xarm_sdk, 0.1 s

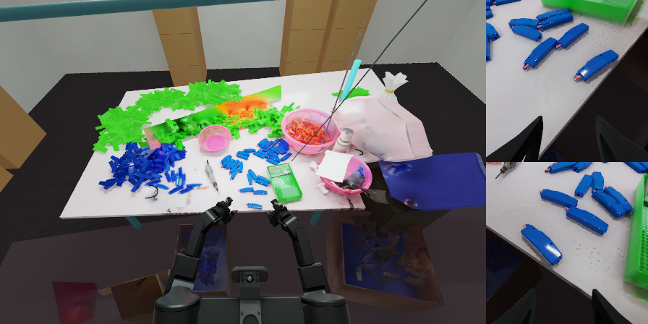R 508 -117 61, 70 44 -57, 56 -83 3, 49. L 519 84 70, 59 -58 -56, -74 -67 -9, 50. Camera -50 2 1146, 64 2 -77, 0 -100 -3
right.set_servo_cartesian([508.5, -117.4, 60.6, 176.7, -55.5, 36.6])
right.set_gripper_position(419)
left.set_servo_cartesian([519.0, 83.7, 70.3, -171.4, -55.3, -54.7])
left.set_gripper_position(422)

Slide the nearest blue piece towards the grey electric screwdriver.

right.set_servo_cartesian([524.1, -107.8, 57.3, 176.0, -53.0, 41.0])
right.set_gripper_position(393)
left.set_servo_cartesian([534.8, 61.8, 59.5, -173.6, -52.3, -58.8])
left.set_gripper_position(391)
